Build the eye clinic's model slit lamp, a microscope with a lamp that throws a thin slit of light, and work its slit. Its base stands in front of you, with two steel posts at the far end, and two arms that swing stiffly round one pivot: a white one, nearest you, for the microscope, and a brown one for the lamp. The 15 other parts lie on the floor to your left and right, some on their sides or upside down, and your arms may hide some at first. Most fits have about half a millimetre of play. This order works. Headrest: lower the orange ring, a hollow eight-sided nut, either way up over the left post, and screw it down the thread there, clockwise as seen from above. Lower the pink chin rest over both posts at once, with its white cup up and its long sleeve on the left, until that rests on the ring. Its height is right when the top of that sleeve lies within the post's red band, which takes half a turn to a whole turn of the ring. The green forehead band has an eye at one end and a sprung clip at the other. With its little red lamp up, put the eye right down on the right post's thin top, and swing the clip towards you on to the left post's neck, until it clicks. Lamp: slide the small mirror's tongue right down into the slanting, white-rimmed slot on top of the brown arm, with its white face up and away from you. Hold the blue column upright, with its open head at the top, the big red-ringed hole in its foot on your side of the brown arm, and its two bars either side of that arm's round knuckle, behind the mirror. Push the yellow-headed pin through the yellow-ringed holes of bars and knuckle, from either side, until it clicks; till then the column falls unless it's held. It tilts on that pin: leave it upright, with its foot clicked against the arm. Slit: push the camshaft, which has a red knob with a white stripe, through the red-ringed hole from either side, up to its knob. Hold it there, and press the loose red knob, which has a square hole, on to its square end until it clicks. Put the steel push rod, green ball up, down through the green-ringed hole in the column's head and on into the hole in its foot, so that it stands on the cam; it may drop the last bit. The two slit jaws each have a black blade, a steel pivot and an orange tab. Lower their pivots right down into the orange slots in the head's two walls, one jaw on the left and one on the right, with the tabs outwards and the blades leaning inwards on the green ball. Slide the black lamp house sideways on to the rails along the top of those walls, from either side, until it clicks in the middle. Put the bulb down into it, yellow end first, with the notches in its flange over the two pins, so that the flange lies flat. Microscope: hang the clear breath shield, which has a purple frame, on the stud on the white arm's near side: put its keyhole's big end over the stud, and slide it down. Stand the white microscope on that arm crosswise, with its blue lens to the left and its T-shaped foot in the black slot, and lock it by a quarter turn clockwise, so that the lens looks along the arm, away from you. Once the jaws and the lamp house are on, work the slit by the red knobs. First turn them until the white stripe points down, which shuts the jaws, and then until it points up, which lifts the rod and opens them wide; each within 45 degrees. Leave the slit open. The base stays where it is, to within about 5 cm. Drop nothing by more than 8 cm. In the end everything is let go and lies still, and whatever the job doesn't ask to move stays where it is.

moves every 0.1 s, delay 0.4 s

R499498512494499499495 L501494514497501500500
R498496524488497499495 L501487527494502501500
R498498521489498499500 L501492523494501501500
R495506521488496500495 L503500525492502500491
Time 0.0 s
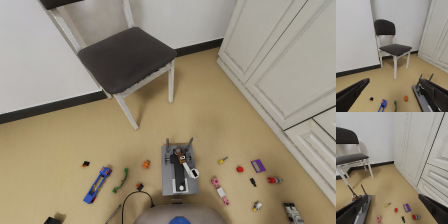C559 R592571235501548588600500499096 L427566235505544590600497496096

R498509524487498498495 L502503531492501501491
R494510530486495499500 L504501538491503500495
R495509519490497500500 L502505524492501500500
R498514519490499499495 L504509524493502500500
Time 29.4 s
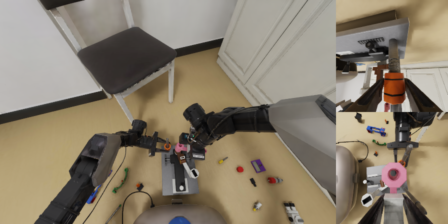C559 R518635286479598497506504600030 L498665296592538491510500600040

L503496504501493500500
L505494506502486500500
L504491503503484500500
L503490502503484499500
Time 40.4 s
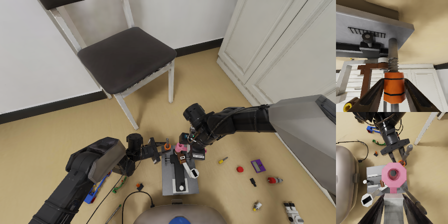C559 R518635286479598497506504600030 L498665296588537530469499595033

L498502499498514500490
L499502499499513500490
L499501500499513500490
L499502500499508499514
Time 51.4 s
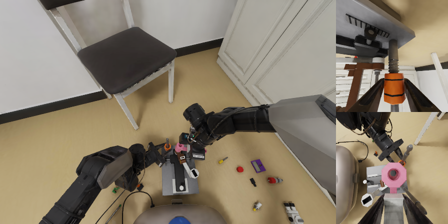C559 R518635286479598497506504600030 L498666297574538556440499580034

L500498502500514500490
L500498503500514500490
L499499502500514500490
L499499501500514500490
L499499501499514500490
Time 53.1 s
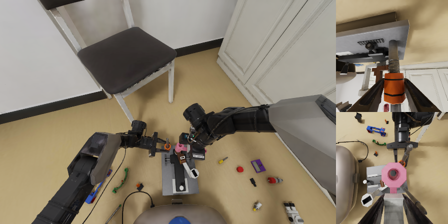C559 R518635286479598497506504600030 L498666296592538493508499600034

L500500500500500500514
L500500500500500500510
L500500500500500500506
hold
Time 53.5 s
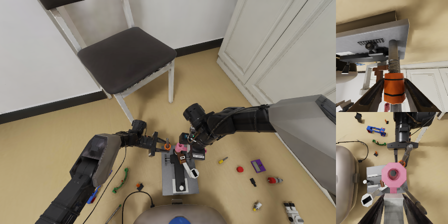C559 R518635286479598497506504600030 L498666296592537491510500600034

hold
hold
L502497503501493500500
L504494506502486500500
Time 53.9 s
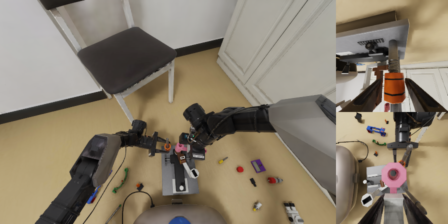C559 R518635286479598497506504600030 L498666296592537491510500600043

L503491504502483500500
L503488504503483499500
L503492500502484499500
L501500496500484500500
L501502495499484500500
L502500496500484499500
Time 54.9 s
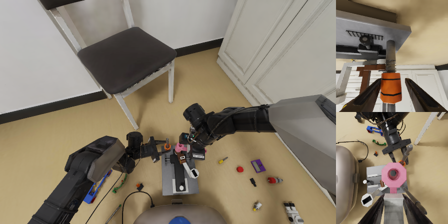C559 R518635286479598497506504600030 L498666298587538533465499594043

L501500497499491499478
L502501497500498500478
L501500500500500500488
L500500500500500500490
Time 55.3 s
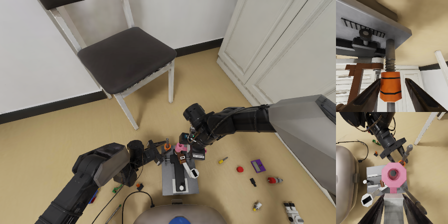C559 R518635286479598497506504600030 L497665298576538552444499583043

L500500500500500500490
L500500499499500500490
L500498502500506500490
L499495505501512500490
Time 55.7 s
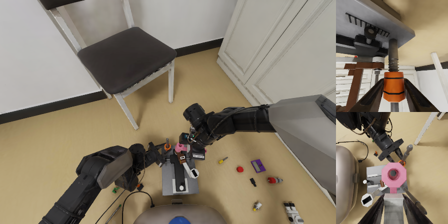C559 R518635286479598497506504600030 L498665297574537556440499580032

L499496503500515500490
L499497504500514500490
L499498503500514500490
L499498502500513500490
L499499501500513500490
L499499501500514500490
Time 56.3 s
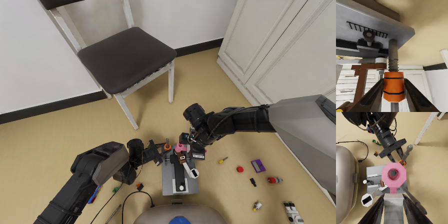C559 R518635286479598497506504600030 L498665297582538542454499589032

L499502499498514500490
L499505496497514500490
L499504498499514500490
L499502499499514500490
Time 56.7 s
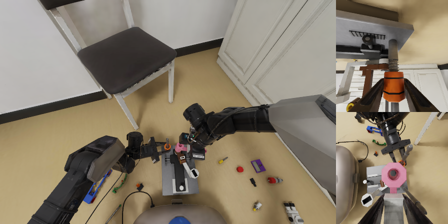C559 R518635286479598497506504600030 L498665296589538525474498596032

L499502500499513500490
L500501500499513500490
L499502500499508500514
L499502499499502499512
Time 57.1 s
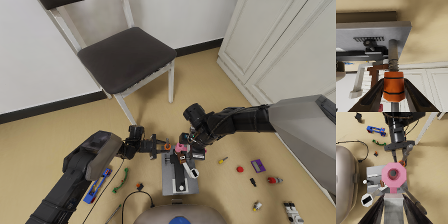C559 R518635286479598497506504600030 L498665296592538505495499600032

L499503498499500500508
hold
hold
hold
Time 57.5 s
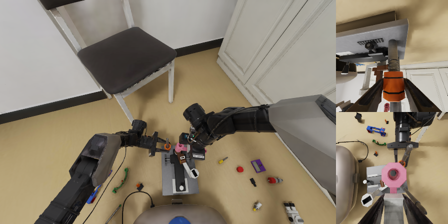C559 R518635286479598497506504600030 L498666296592538492509499600039

L501497504501493500500
L504495506502486500500
L503493502502484500500
L502490504503483499500
L503495499501484499500
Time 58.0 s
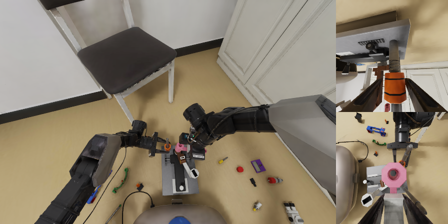C559 R518635286479598497506504600030 L498666296592538493507500600043

L502502494500484500500
L501502494500484500500
L502501495500485500500
L502500497500485500500
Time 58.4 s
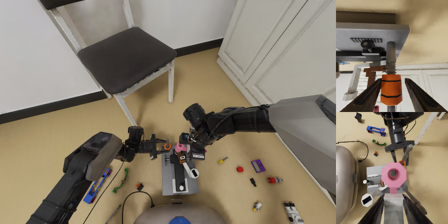C559 R518635286479598497506504600030 L498666297591538516483500599043

L502500497500484500500
L501500497500484500500
L501500498500484499500
L501501498500491499478
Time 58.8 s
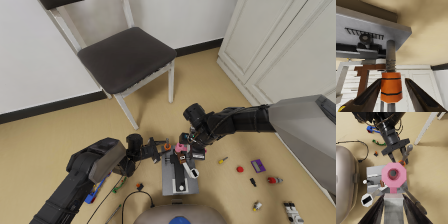C559 R518635286479598497506504600030 L497666298585538537460499592043

L502501497501498500478
L501501498500500500488
L500500499500500500489
L500500499500500500489
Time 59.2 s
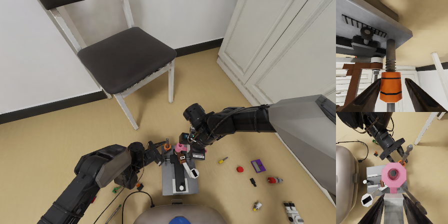C559 R518635286479598497506504600030 L497665298575537555441500581038

L500500499500500500489
L499498501500505500490
L499497504501511500490
L498498503500513500490
L498498503500512500490
L498499502500512501490
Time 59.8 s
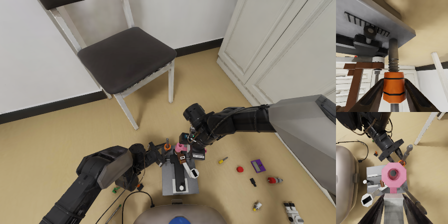C559 R518635286479598497506504600030 L498665297575537555441499581032

L498499502500512501490
L498499502499512500490
L498499503499512500490
L498500502499512500490
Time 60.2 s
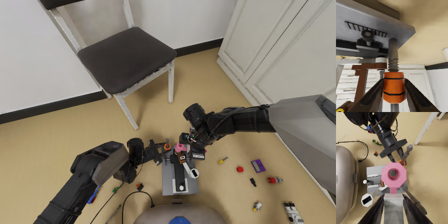C559 R518635286479598497506504600030 L498665297584537541457499590032

L498500501500512500490
L497502499499511500490
L497505498498509500490
L497505498498507500490
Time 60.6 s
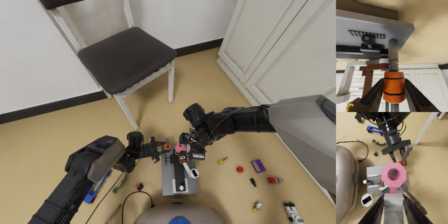C559 R518635286479598497506504600030 L498665296589537525474499597032

L497504498499509500490
L497503498499511501490
L498503499498512501490
L498502500498512500490
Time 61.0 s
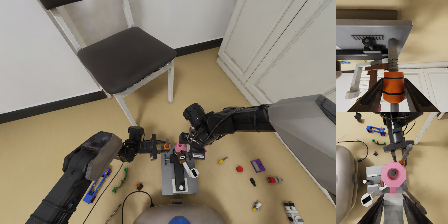C559 R518635286479598497506504600030 L499665296592537511489499599032

L498503500499506500490
L498503500
L498504498
L498502500
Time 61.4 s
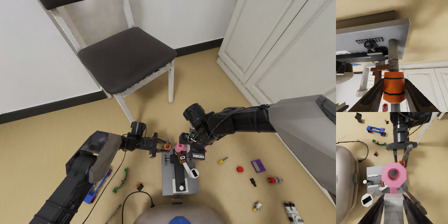C559 R518635286479598497506504600030 L499665296592538495506499600032

L498501501
L498501501
L498501501
L498501501
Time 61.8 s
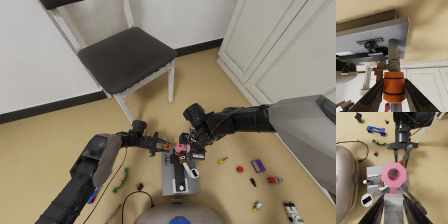C559 R518635286479598497506504600030 L499666295592537492510499600032

L499501501
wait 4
L499501500499500500514
L499501500499500500512
L500500500500500499507
L503498497
L504497498
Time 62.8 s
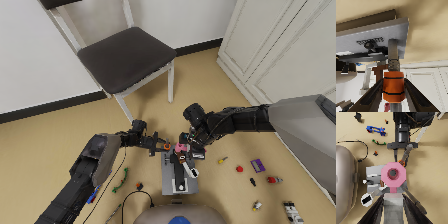C559 R518635286479598497506504600030 L498666296592538492509499600034

L503497499
L505494503501494499500
L507492506502486500500
L505491503503484500500
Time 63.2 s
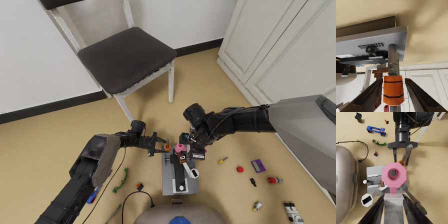C559 R518635286479598497506504600030 L497667296592539492508499600043

L503488504503484499500
L500495499502484499500
L500501495500484500500
L500502495500484500500
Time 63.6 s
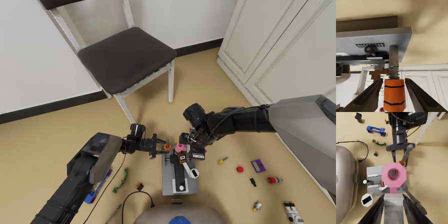C559 R518635286479598497506504600030 L498668296592539504496501600043

L501501496500484500500
L501500497501484500500
L500500497501484500500
L500500498500484500500
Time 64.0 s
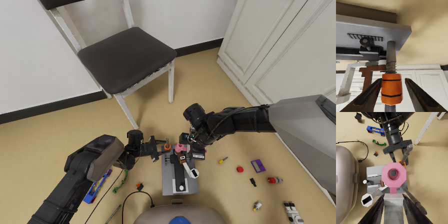C559 R518635286479598497506504600030 L498666297589538527471499596043

L499500498500484500500
L500500498500491500478
L501501497500498500478
L500500499500500500488
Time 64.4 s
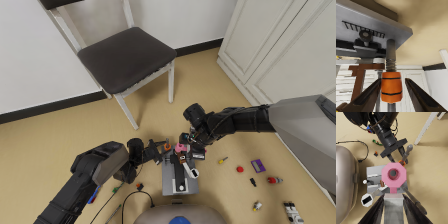C559 R518635286479598497506504600030 L497666298579538548449499586043

L500500500500500500488
L499500500500500500488
L499498502501505500490
L498496505501510500490
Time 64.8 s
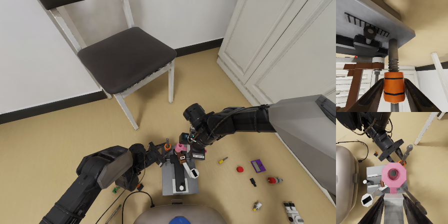C559 R518635286479598497506504600030 L498665297574538556440499580034

L498497503500513500490
L498498502500513500490
L499498502500512500490
L499499502500512500490
L498499502500512500490
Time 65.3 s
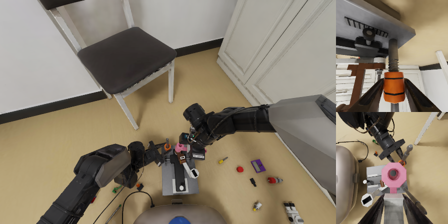C559 R518635286479598497506504600030 L498665297579537548448499586034

L498500501500512500490
L498500501500512500490
L498500501499512500490
L498503499499512501490
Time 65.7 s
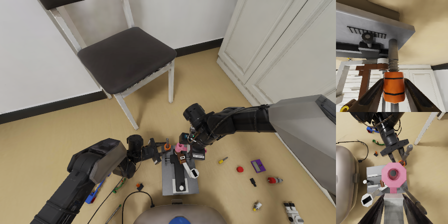C559 R518635286479598497506504600030 L498665297587537533465499594034

L497506496498512501490
L498505497498512500490
L498503499499512500490
L498503499499512500490
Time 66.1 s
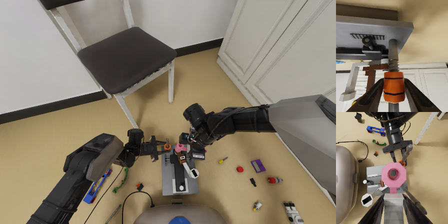C559 R518635286479598497506504600030 L498666296591537517483499598034

L499502500499512500490
L499502500499507500514
L498503500499501500510
L498504498499500500506
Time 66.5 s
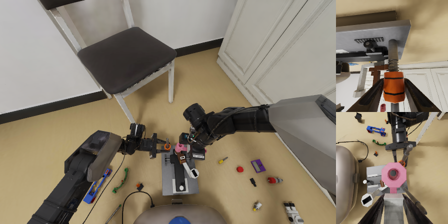C559 R518635286479598497506504600030 L498666296593538500501499600034

L498501499
hold
hold
L501497503501493500500
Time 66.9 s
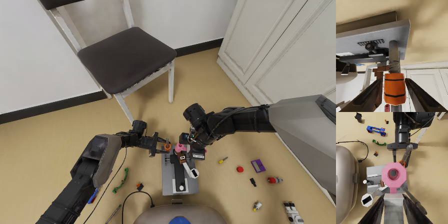C559 R518635286479598497506504600030 L498666295592538491509500600044

L504495505502486500500
L503492503502483500500
L503489505503483499500
L503494500502484499500
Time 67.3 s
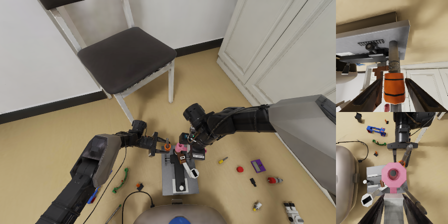C559 R518635286479598497506504600030 L498667296592538493507500600044

L502501494500485500500
L502503493500485500500
L503501495500484500500
L503500497500484500500
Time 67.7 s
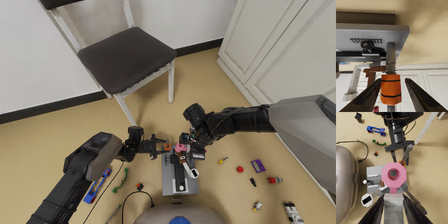C559 R518635286479598497506504600030 L498667297591538516483500599044

L502501496500484500500
L502501497500485499500
L501501497500485499500
L501501497499491500477
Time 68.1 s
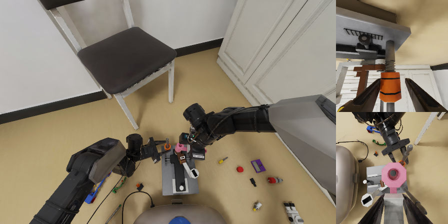C559 R518635286479598497506504600030 L497666298584538538460499591044

L502501496499498500477
L502500499500500500488
L501500500500500500490
L501500500500500500490
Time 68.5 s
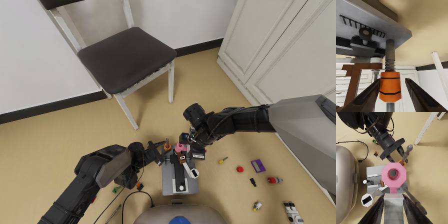C559 R518635286479598497506504600030 L497666298575537555441499581039

L501500500500500500490
L500498502501505500490
L499496504501510500490
L499497503500513500490
L499499502500513500490
L499499501500512500490
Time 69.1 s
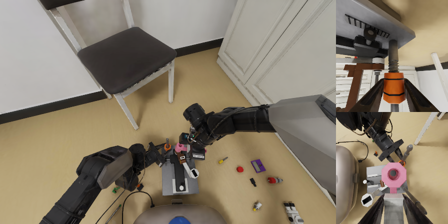C559 R518635286479598497506504600030 L498666297575538555441499581032

L499499502500512500490
L499499502500512500490
L499500501499512500490
L499500501499512500490
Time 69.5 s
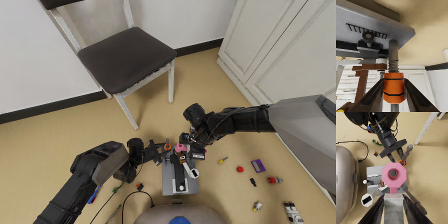C559 R518635286479598497506504600030 L498666297583537541457499590032

L498501500499512500490
L498503499499511500490
L498505497498510500490
L498505497499508501490
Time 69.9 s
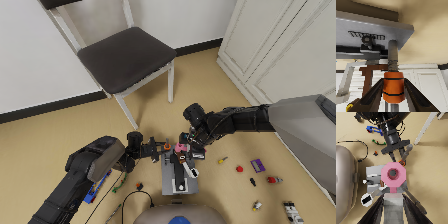C559 R518635286479598497506504600030 L498666296589537525474499596032

L498503498499509500490
L498503498499511500490
L499502499499512500490
L500502500499512500490
